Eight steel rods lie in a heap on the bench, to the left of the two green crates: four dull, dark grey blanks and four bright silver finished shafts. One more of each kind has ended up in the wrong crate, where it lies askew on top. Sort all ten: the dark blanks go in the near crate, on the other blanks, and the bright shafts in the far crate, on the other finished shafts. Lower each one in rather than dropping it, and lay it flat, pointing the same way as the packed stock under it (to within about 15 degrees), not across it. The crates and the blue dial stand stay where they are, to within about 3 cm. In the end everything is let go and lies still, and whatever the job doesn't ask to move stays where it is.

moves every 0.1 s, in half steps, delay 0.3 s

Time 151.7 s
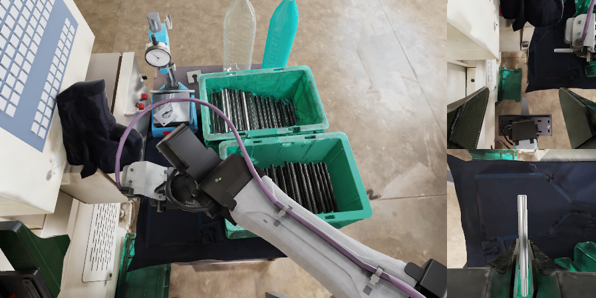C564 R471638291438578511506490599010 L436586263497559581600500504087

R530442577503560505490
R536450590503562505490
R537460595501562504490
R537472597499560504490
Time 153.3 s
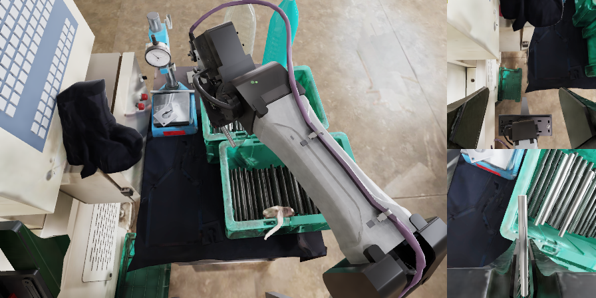C564 R496622336476579557592501538010 L436586263497559581600500504087

R527536603505534505490
R515532582506524503490
R514548566502516498490
R517558550499512496490
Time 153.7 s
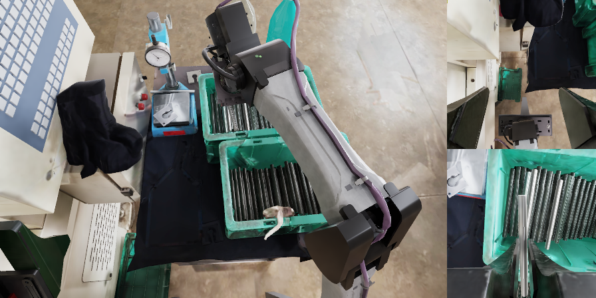C564 R502625350486578561599505516010 L436586263497559581600500504087

R515556548499508496490
R514560545499508494490
R508558542499506494490
R503552537501504496490
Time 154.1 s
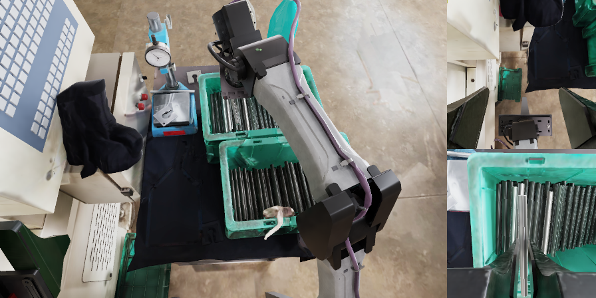C564 R504630353489580559599505512010 L436586263497559581600500504087

R501544537501504496490
R502540531501504496490
R501540527
R499538524501502496490
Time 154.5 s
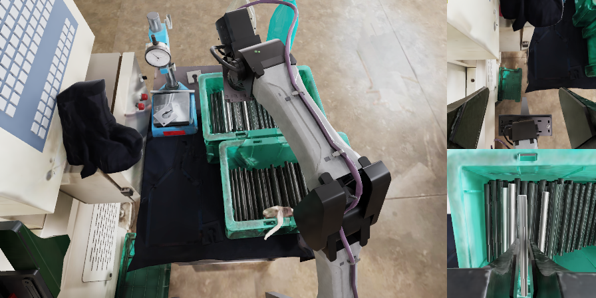C564 R506635354491583556599504511010 L436586263497559581600500504087

R500538522
R499542518499502494490
R499546516499502494490
R499542518
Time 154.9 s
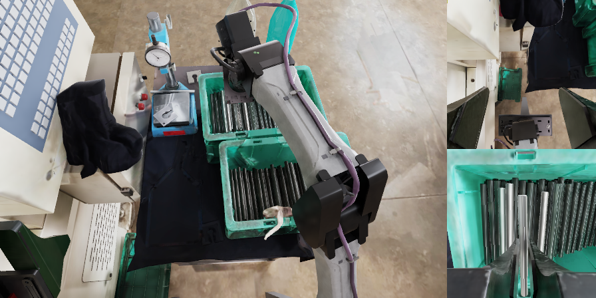C564 R506637354492584554599503510010 L436586263497559581600500504087

R499540518
R497530524
R495522528507502497490
R494520529507502497490
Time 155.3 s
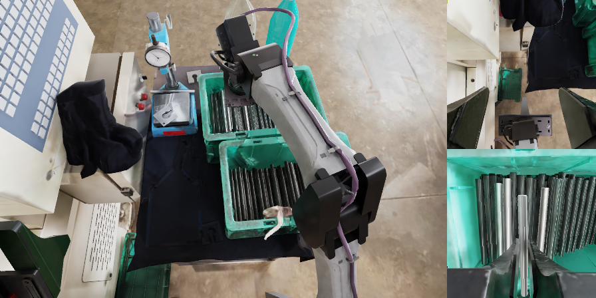C564 R507640353493585552599502510010 L436586263497559581600500504087

R494520529507502497490
R495520528507502497490
R494514521
R495502515
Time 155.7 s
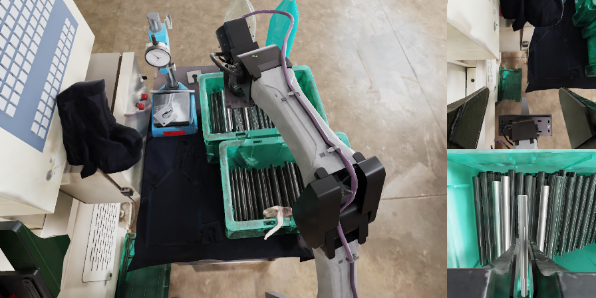C564 R507641353493585552600502510010 L436586263497559581600500504087

R499494508
R499494504
R500496502
R498496502
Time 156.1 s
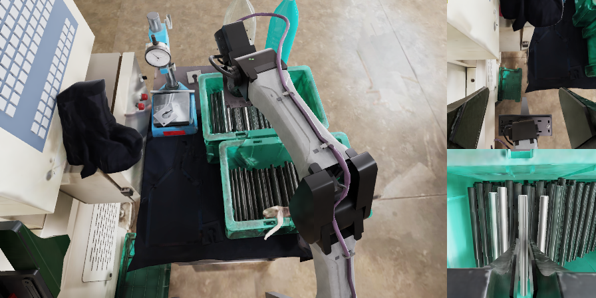C564 R507644356495584554600500509010 L436586263497559581600500504087

hold
hold
hold
hold
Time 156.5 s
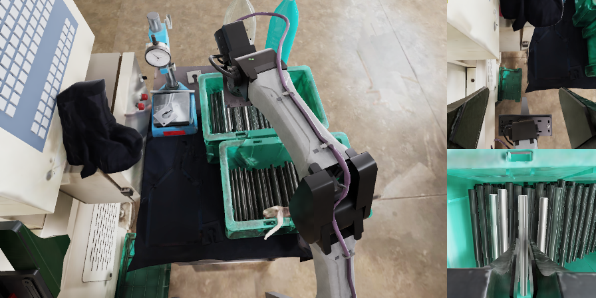C564 R507643357495584554600500509010 L436586263497559581600500504087

hold
R500502498498500500514
R501506496496500499508
R501492496498500500506
R501484492500500500500
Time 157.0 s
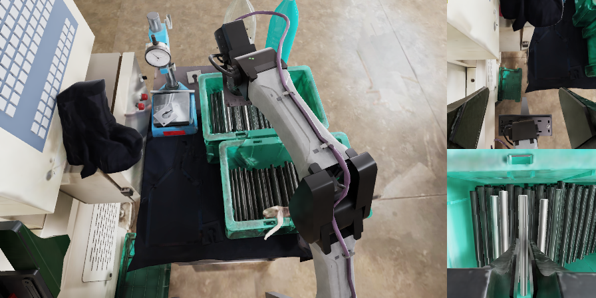C564 R506643357495583555600501509011 L436586263497559581600500504087

R515468476496498499500
R530452459492498499500
R546440440490496498500
R559428424490494500500
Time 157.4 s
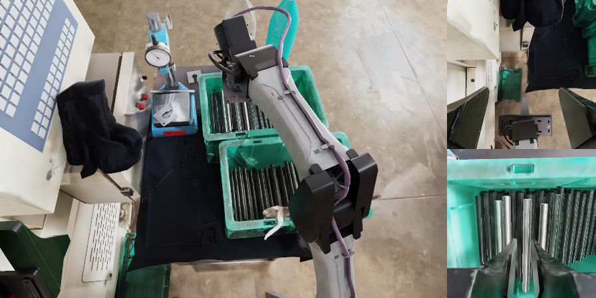C564 R506641358494582557600501509018 L436586263497559581600500504087

R569422413491494502500
R571432404489492502522
R566452401487490502522
R562470398484488501514
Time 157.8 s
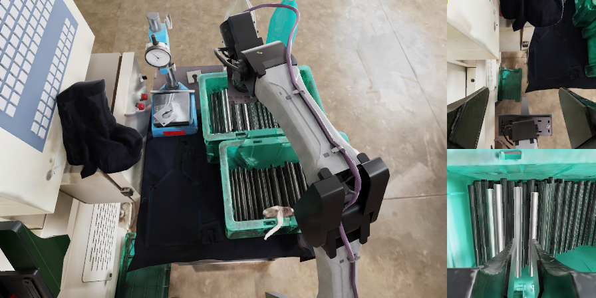C564 R512634353495583555600500508018 L436586263497559581600500504087

R560480397482488501500
R562478398482488501500
R563476396484488501500
R561476392483488503500
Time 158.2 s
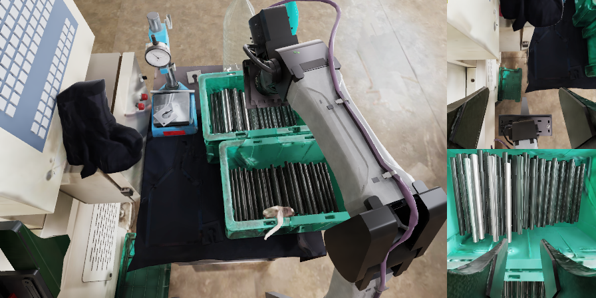C564 R523628343495585553600500509039 L436586263497559581600500504087

R559478391483488503500
R557478391483488503500
R555482390483486503500
R553484390483486503500
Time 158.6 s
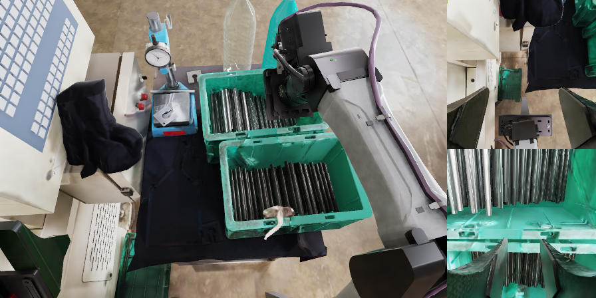C564 R534624332495587550599500511039 L436586263497559581600500504087

R553482390485488503500
R551480392487490504500
R544482394487492504500
R529488412489490504500
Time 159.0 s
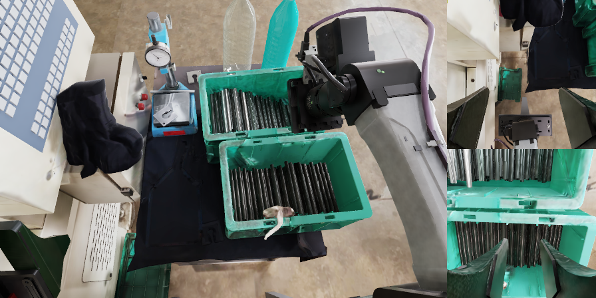C564 R543620323494588548599500512039 L436586263497559581600500504087

R537474411497498506500
R550458408505506505500
R540464418503506505500
R514478436
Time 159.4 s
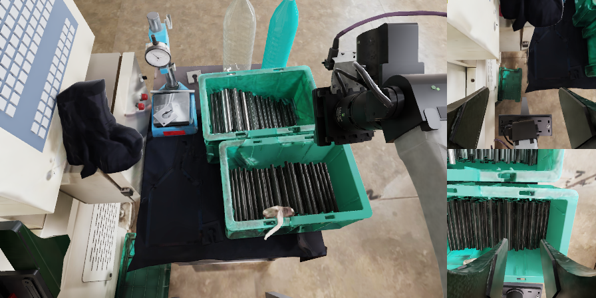C564 R551616315495587549599499512039 L436586263497559581600500504087

R491504453493492507500
R485518462488492508500
R484518464488492508500
R482518464489492506500
